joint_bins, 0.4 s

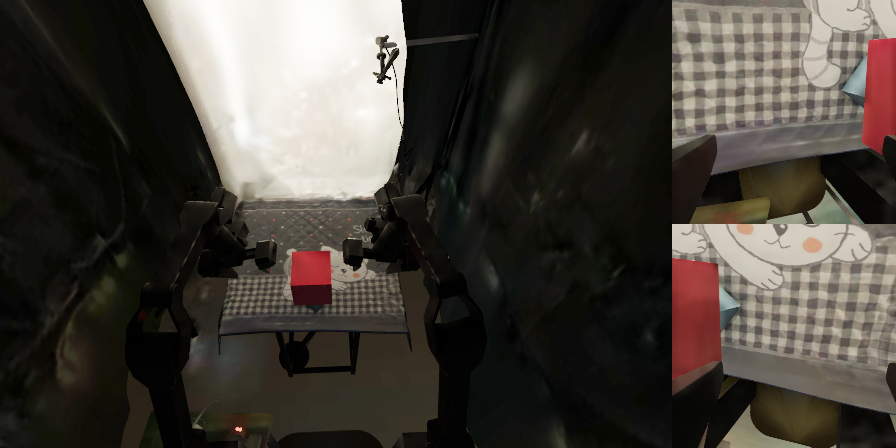R joints 10 115 109 -76 -14 9, 400 -137 153, 8 26 -96, 4 -97 -26, 84. L joints -6 115 108 -77 15 -5, 402 163 153, 9 -27 -96, -4 -96 27, 85. Camera -87 -28 886, 66 -3 -75, -4 -100 0

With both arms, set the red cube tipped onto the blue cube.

done
